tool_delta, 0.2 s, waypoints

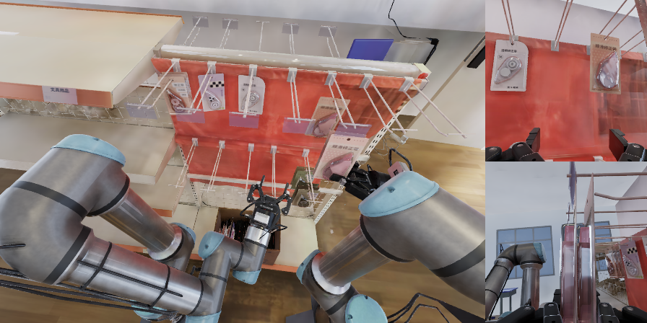R 281 473 361, -97 -20 13, 12 9 99, 33. L 134 590 411, 34 -27 90, 94 0 -35, 79. Camera 1478, 3 77 64, 100 -3 0

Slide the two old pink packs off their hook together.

R516498510501501501487 L500499499500500500501
